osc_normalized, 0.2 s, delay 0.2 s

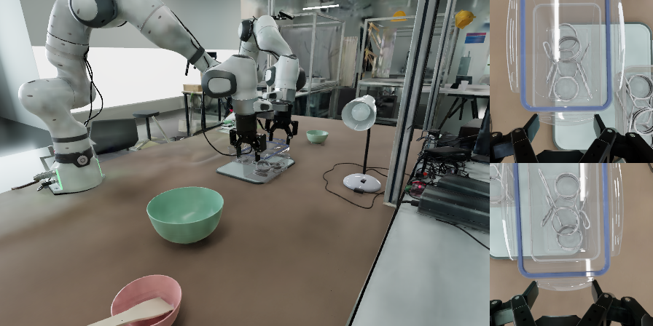R 518 -161 113, 0 10 -100, 100 0 0, 79. L 516 69 114, 0 -18 -98, -100 0 0, 79. Camera 1078 -961 465, -55 76 -36, 81 58 -1

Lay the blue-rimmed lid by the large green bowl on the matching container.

[-0.006, 0.033, -0.047, 0.000, 0.000, 0.000, 0.12, 0.001, 0.032, -0.045, 0.000, 0.000, 0.000, 0.10]
